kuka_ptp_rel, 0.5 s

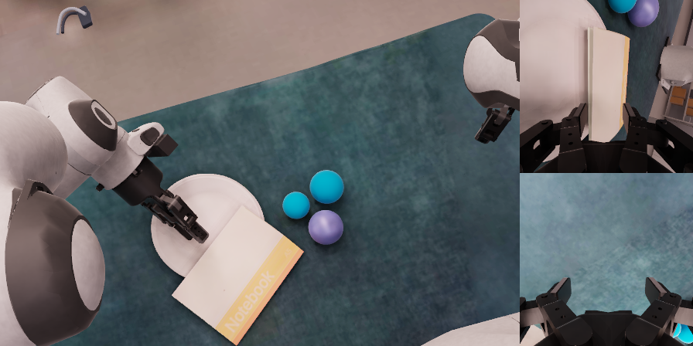R joints -8 -19 -27 -151 -12 133 70, 339 -479 203, 0 0 -100, -64 77 0, 84. L joints -6 27 -6 -121 -32 106 20, 379 33 76, -65 -42 -64, -54 -35 77, 42. Camera 41 44 988, 40 -16 -90, -37 -93 0

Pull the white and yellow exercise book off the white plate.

L: PTP_REL {A1 -1.05, A2 1.76, A3 -1.05, A4 -2.53, A5 -1.68, A6 4.48, A7 1.20}
L: GRIP(42.2)
